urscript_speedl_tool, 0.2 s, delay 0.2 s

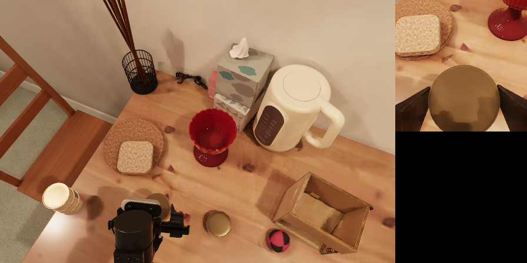R -102 641 123, 6 71 70, 100 0 -9, 68. Camera 784, -1 89 45, 100 1 0

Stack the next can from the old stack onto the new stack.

speedl(in_tool([-0.042, 0.258, 0.092, -0.36, 0.01, 0.32]), a=5)
rq_move(98)
